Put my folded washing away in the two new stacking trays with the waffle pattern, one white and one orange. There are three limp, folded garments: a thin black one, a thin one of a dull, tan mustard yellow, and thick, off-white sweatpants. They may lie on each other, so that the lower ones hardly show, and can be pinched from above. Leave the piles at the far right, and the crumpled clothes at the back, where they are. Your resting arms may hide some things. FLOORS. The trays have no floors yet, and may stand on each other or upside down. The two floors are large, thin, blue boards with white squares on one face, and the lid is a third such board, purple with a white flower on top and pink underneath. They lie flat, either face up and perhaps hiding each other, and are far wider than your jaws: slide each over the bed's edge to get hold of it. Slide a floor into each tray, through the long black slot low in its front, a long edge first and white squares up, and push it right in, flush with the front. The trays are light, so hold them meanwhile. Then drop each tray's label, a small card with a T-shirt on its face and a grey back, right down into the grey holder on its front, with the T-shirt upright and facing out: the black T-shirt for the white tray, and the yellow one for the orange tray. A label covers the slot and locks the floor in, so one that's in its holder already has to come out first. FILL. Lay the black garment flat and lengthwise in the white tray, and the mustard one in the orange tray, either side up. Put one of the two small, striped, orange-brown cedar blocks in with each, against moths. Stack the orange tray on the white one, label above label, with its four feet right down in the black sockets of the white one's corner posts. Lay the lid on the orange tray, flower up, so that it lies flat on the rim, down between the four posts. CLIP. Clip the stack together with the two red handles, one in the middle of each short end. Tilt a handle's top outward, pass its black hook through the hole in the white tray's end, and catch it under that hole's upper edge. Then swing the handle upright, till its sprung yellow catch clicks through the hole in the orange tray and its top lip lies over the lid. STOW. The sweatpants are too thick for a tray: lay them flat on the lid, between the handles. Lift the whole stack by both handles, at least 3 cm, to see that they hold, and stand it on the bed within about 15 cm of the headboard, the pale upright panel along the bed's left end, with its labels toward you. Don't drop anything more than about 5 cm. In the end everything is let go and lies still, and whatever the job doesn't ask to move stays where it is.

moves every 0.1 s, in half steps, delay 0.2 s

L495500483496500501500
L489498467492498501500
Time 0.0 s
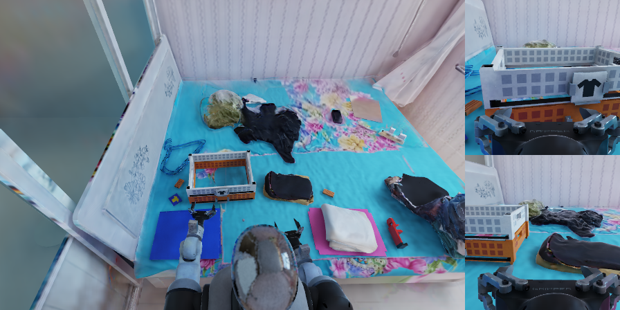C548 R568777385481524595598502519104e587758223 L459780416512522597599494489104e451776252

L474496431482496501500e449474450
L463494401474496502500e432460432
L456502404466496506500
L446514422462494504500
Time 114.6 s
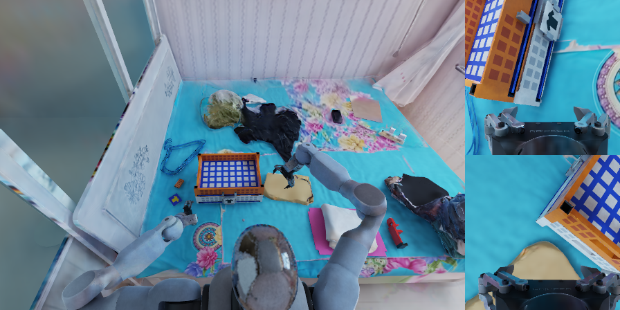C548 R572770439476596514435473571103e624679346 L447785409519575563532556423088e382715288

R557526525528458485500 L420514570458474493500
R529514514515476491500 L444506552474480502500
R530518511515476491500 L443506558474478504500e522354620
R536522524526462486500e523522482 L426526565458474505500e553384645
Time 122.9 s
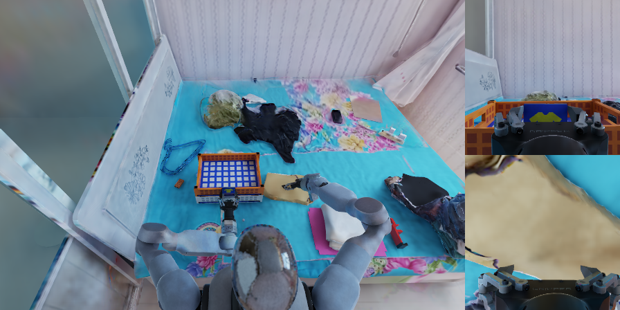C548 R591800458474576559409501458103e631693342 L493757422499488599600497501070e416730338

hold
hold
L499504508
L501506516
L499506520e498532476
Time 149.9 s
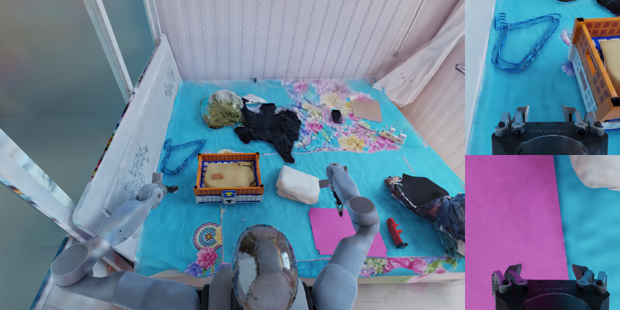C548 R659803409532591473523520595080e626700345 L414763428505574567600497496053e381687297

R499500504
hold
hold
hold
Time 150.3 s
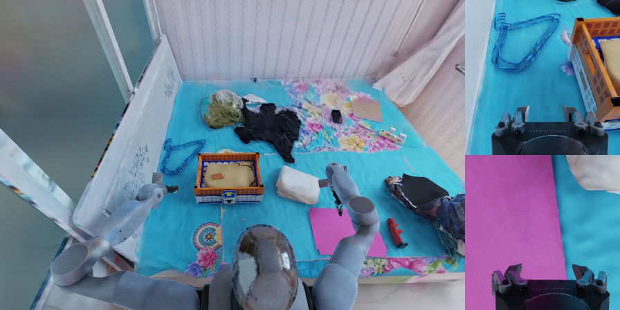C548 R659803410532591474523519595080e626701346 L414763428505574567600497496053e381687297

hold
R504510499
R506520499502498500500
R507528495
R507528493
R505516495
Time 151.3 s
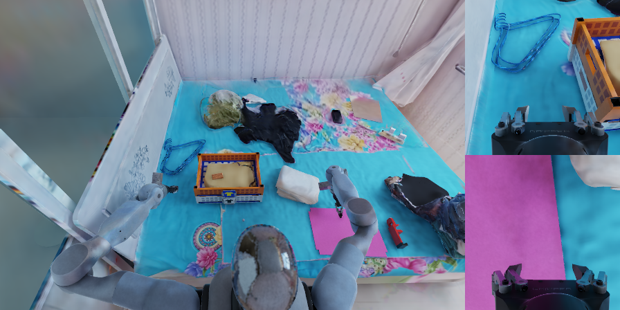C548 R660808409532591475522518596080e628701344 L414763428505574567600497496053e381687297

R497502456e532466470
R498502454
R498502454
R497502470
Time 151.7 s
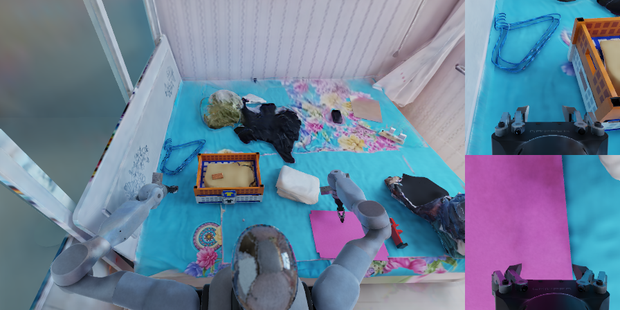C548 R661808400532591475523518596080e634697339 L414763428505574567600497496053e381687297

R496502474
R497502472
R501502467
R501502480e505482493
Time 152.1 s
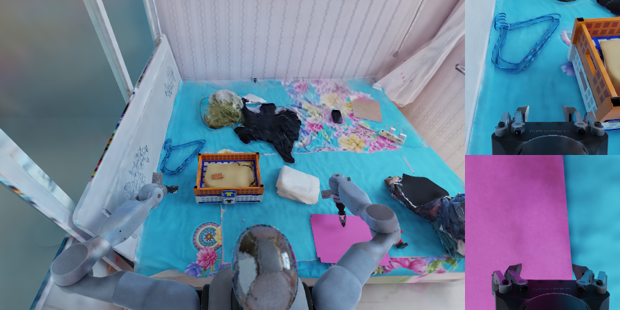C548 R660808395532591475522518596080e638694334 L414763428505574567600497496053e381687297

R499502484e502480498
R501502482
R499502480
R501502480
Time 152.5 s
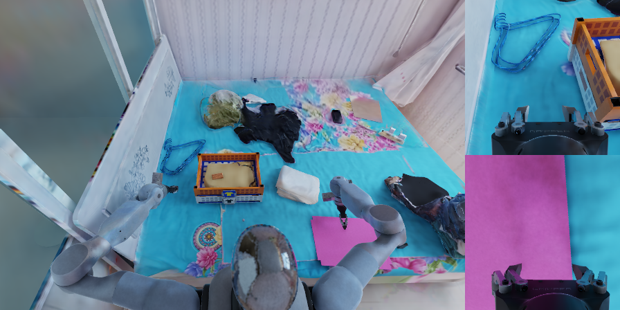C548 R660808391532591476522518596080e640692332 L414763428505574567600497496053e381687297

R501502480
R501502482
R500502488
R501502492e498490502
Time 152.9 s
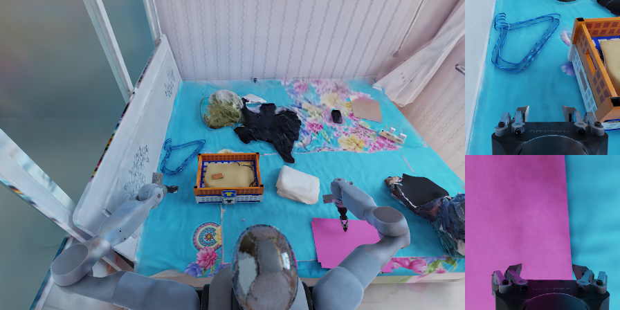C548 R660808389532592476522518596080e641691330 L414763428505574567600497496053e381687297

R501502494e498490502
R501502494
R499502496
R499502496
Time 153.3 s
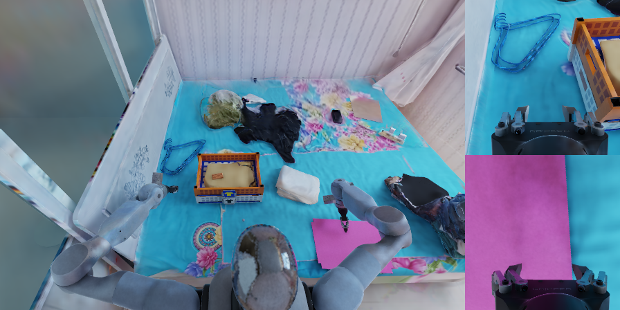C548 R661808388532591475522518596080e641690330 L414763428505574567600497496053e381687297

R499502496
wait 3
R500486500
R498468502
R498460514510496496500
R495460521519492491500
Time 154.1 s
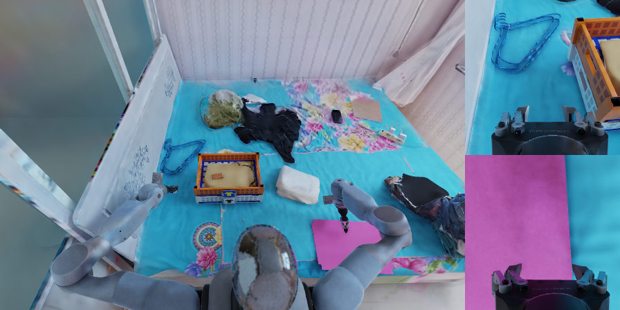C548 R660806387532591474522520596080e642689328 L414763428505574567600497496053e381687297

R485478517532484485500
R477492520541478479500
R467500510541476479500
R466500514540472483500
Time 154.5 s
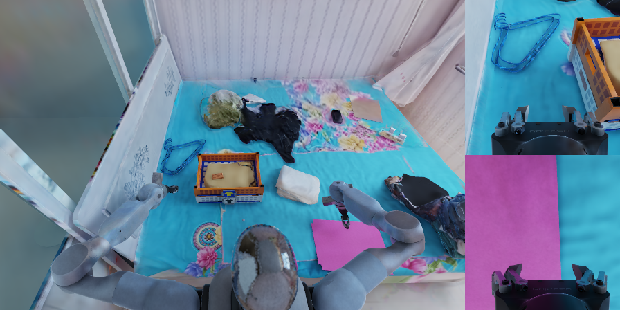C548 R661801391545589497514496599080e647687319 L414763428505574567600497496053e381687297

R475500506524484488500
R480502499526492486500e520700377
R487496510524496486500e507668406
R504492499539492477500e496686367
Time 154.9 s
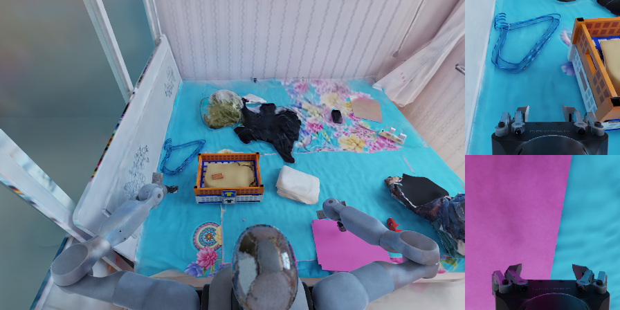C548 R654802393551584520498478598080e653697306 L414763428505574567600497496053e381687297

R520486487552490473500e481696323
R522480474562488469500e458704284
R539474441568490472460e443682244
R562468407573496476460e428650210
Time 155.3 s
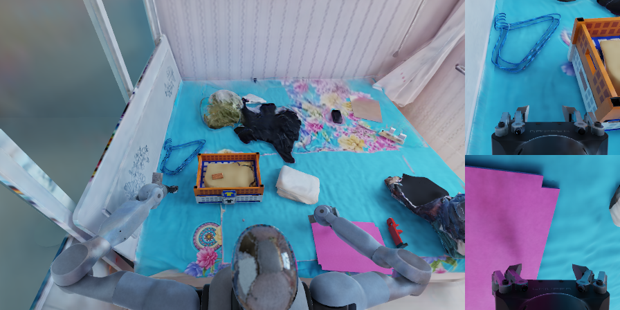C548 R644804399552576539485463592080e651719294 L414763428505574567600497496053e381687297

R579468363570500482462e417598185
R590464333567502487481e404548179
R592458308560504496492e384500181
R578460300552502508500e362466209
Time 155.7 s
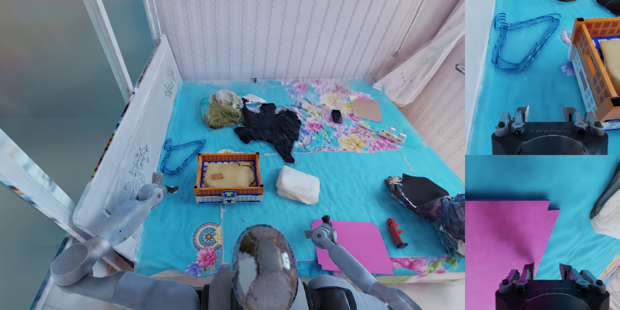C548 R643804392550556566479434572034e639737261 L414763428505574567600497496053e381687297

R559468306541502517500e350440257
R542474323536502522500e363424322
R531482345533500525500
R525488356530498523500
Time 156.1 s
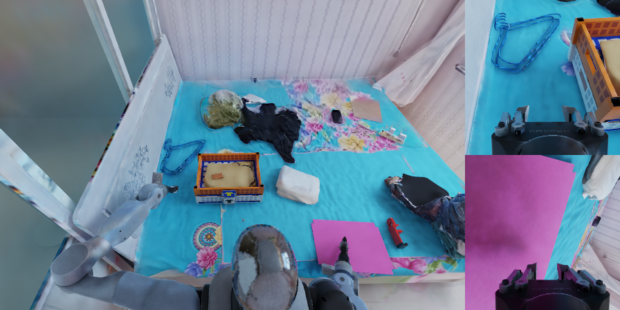C548 R651798356543537582489412546032e616732217 L414763428505574567600497496053e381687297

R526506366528498520500
R523522381527496518500
R520550426526498508500
R517576459520500499500
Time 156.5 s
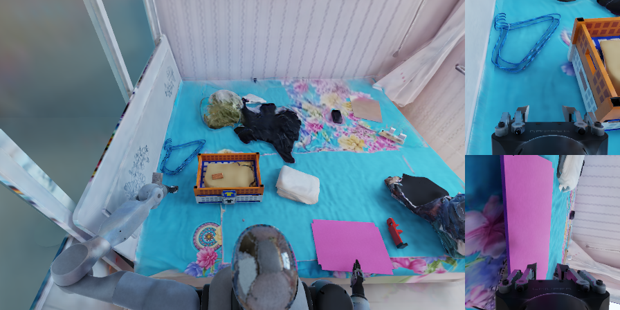C548 R653797332534523591503403523032e602723203 L414763428505574567600497496053e381687297

R506564489516498497500e510564533
R509544492510500498500e512540526
R506520497
R504508499
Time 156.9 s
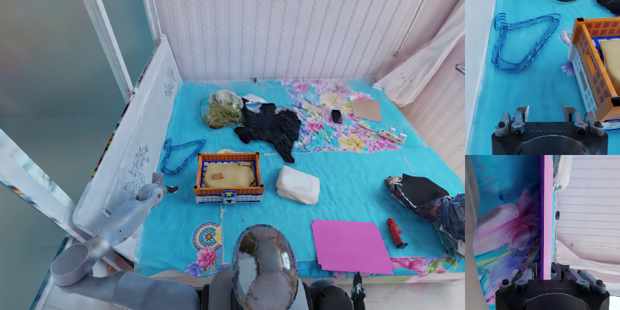C548 R655809326533512594502401512032e600730206 L414763428505574567600497496053e381687297

R504498501
R503498504
R503496504
R503496504
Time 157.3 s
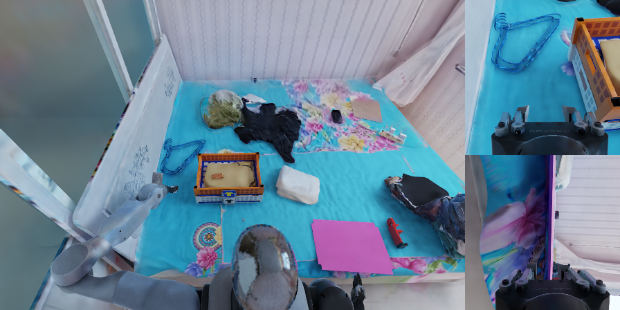C548 R655810326533512594502401512032e601732207 L414763428505574567600497496053e381687297

R503498504
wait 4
R507500515
R511500529
R514498538
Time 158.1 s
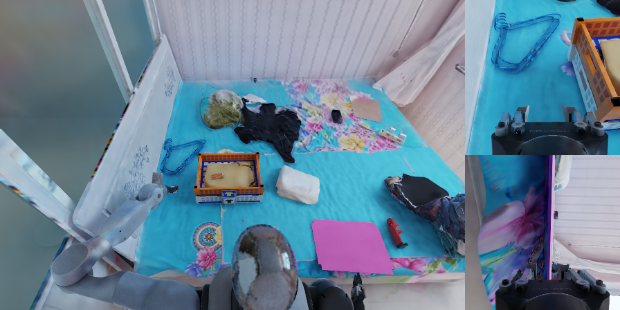C548 R656810327533512594502401512032e602733208 L414763428505574567600497496053e381687297

R516498536
R511498520
R505486507
R502474500
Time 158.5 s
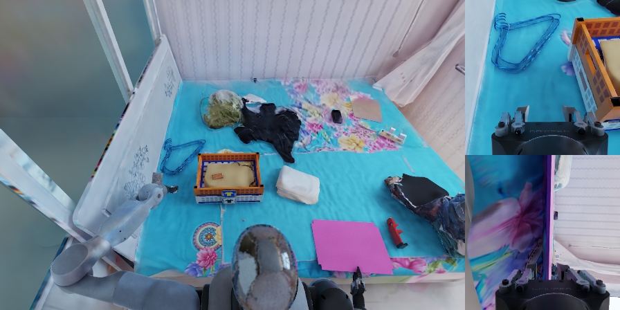C548 R658809334533511594501401511032e604734209 L414763428505574567600497496053e381687297

R500464500
R500464500
R500478500500500498468
R500492500500500498468
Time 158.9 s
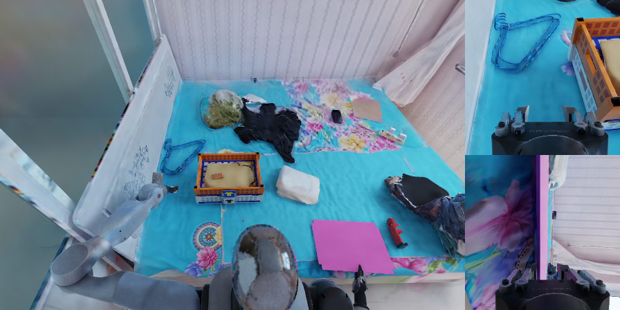C548 R658803334533511594501401511027e604732208 L414763428505574567600497496053e381687297

R500498500500500500479
hold
R500498500500500500495
R500498500500500500495
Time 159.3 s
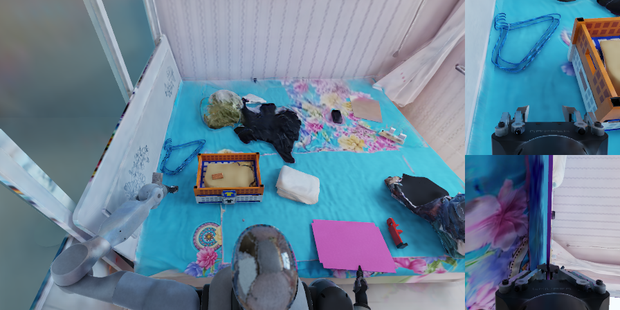C548 R658803334533511594501401512005e604731208 L414763428505574567600497496053e381687297

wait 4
R499492516503498506495
R497482533508494511495
R496452551514492524495
R499432557514494538495
R499412555514498546495
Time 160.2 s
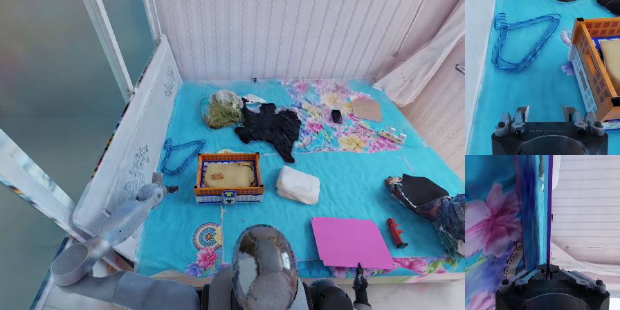C548 R659799339530510595511401507005e606730208 L414763428505574567600497496053e381687297

R496406547512500549495
R491404542510498551495
R488406538510498551495
R483412531508498549495
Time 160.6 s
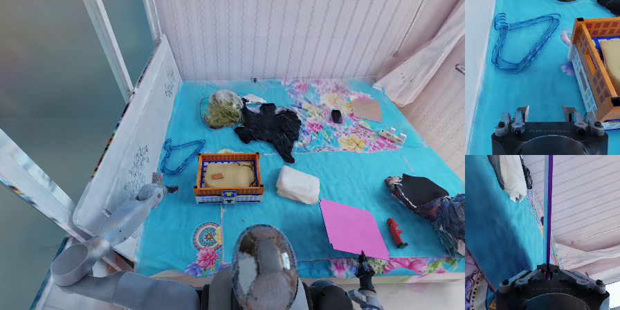C548 R659782348526513596547412499005e610724207 L414763428505574567600497496053e381687297

R478420526506498550495
R472426517504496550495
R467432510504496550495
R464440502502496550495
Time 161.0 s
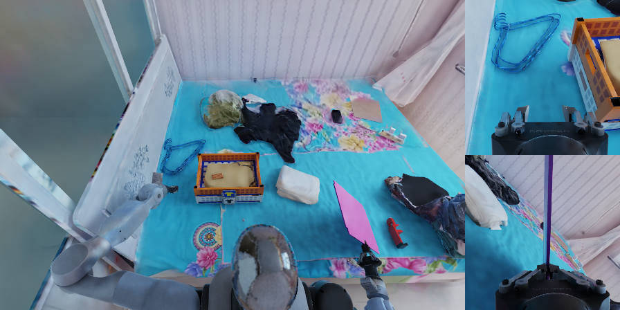C548 R656764354519518596580441495005e613712205 L414763428505574567600497496053e381687297

R461444498502496550495
R463446496502496550495
R463450498500496551495
R464454504500496549495
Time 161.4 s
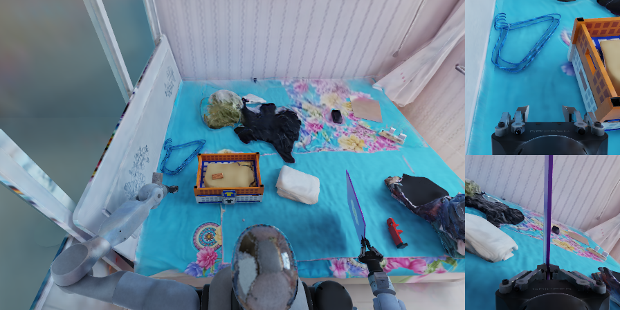C548 R649754353510522597596472496005e613704203 L414763428505574567600497496053e381687297

R463456508502494548495e493490495
R466460514502494550495e500502500
R468462517502494550495
R466466526504492550495
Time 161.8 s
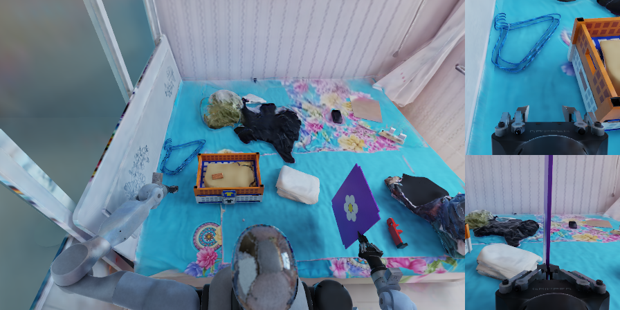C548 R642746355498523597599510499005e613699203 L414763428505574567600497496053e381687297

R468470530504492550495
R471476535504492550495
R472478539504492550495
R466482542504492550495
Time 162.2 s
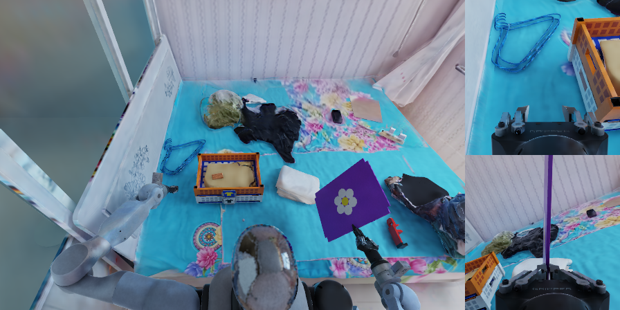C548 R634739362483517597586551506005e619703207 L414763428505574567600497496053e381687297

R462486543504492548495e532542531
R452492542503492544495e527544530
R448492543503494542495
R434498543502494538495
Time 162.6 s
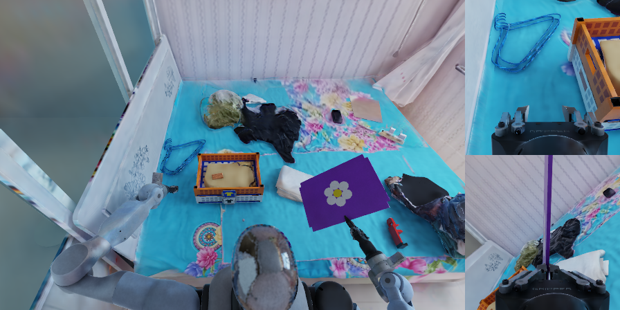C548 R627736370474508596566575511005e625708212 L414763428505574567600497496053e381687297

R422500543502494536495
R410504545501494532495
R404506544501494528495
R392510544500496524495e522552547
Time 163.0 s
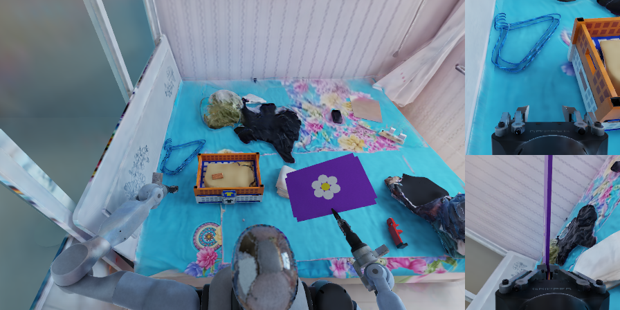C548 R610737380470500595541590513005e631717221 L414763428505574567600497496053e381687297

R386514543500498522495e519560556
R373514543499496520495
R367518544499496516495
R365518545498496514495
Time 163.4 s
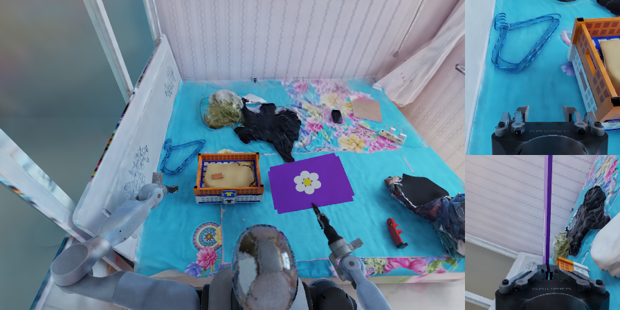C548 R591741388470497595529595512005e635727232 L414763428505574567600497496053e381687297

R363518543499496516495e482604588
R363518543499496516495e451624583
R366518547499498516495
R368518548498498514495
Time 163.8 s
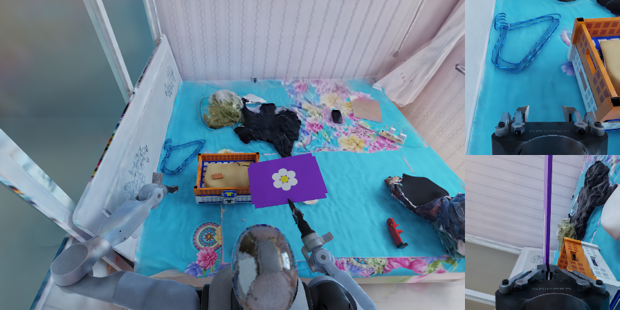C548 R561747398468496595518598510005e631747251 L414763428505574567600497496053e381687297

R368520546499498516495
R370522546499498516495e388596567
R370524546498500514495e379582563
R368524548496500515495
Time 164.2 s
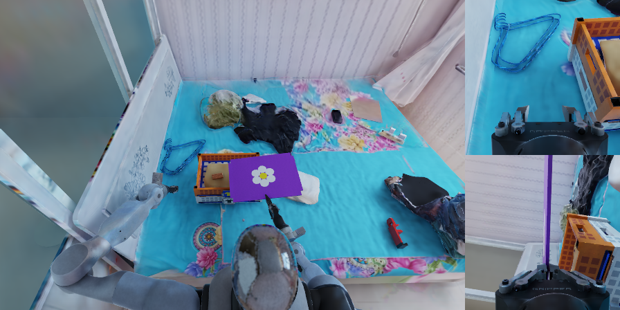C548 R538751406468494595508599509005e615765264 L414763428505574567600497496053e381687297

R368526548496498515495
R374526545498498512495
R376528545498498512495
R405524548494502503495
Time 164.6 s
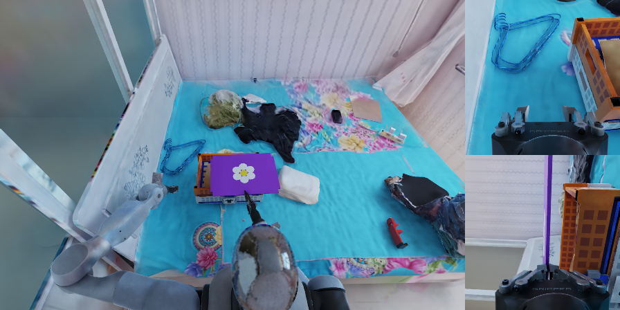C548 R512756415469493595498600507005e593777277 L414763428505574567600497496053e381687297

R432520554491506493495e460500588
R463506545495506493495e491492583
R475498531499502492495
R490502516
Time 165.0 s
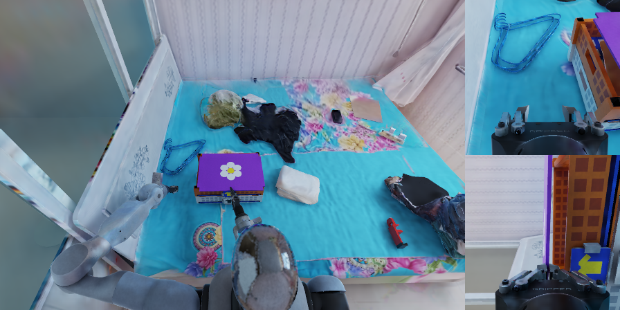C548 R497760425471498596498600502005e581779289 L414763428505574567600497496053e381687297

R495496505
R496496501
R496496501
R496496501
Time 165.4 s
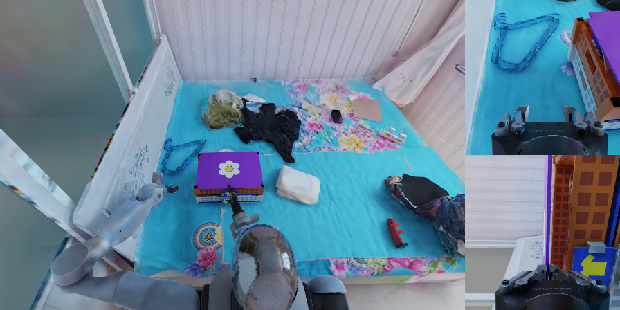C548 R496761427472500596501600500005e580778294 L414763428505574567600497496053e381687297

R496494499
R498496498
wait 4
R498508502
R499516504498500502495
R499524504
R500524502e514496510
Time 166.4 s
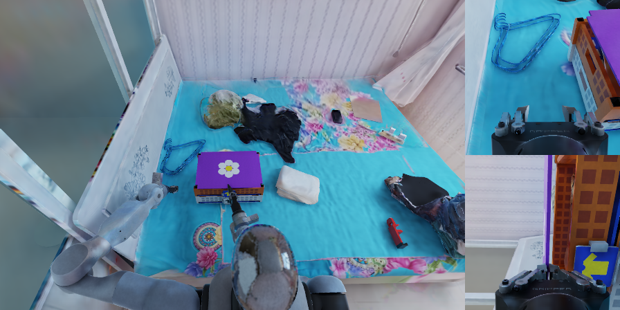C548 R495761427472499596500600501005e581778294 L414763428505574567600497496053e381687297

R502526500496500499495e516496513
R502524502
R500514500498500498514
R500508500498500500511
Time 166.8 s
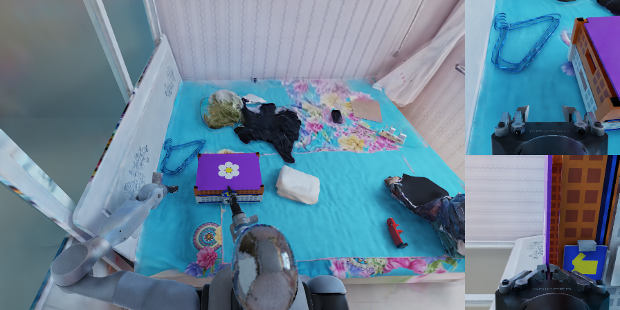C548 R495765427472500596500600499006e582778295 L414763428505574567600497496053e381687297

R500504500498500500509
R500506500
R502506500
R502506500
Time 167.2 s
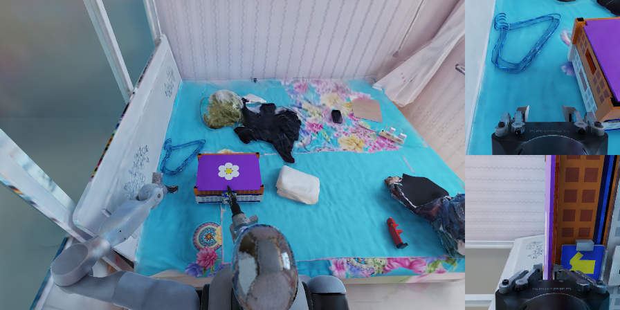C548 R495765427472501596500600499015e582778295 L414763428505574567600497496053e381687297

R502506500
R505504481
R506504463502500500500
R506504450
R506506450504498497500
R503500471
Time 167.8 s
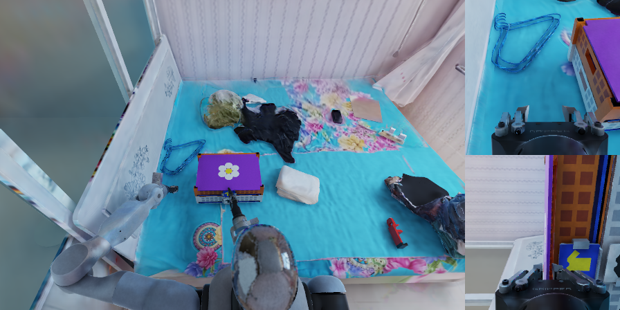C548 R497766422472500596500600500015e584778291 L414763428505574567600497496053e381687297

R500502490
R500498498500500500491
R500498498500500500491
R500500498500500500494
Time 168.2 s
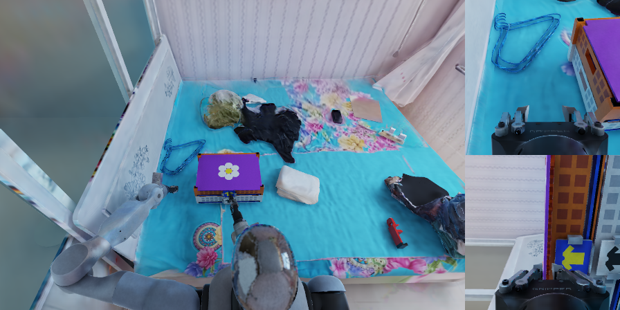C548 R497766418471499596501600501009e586778288 L414763428505574567600497496053e381687297

hold
hold
hold
hold
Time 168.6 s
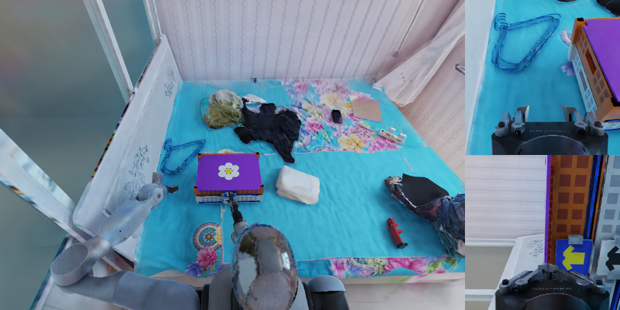C548 R497766418471499596501600501003e586778288 L414763428505574567600497496053e381687297

R499500508
R501500516
R500498522
R500498524
R500498524
R500498524
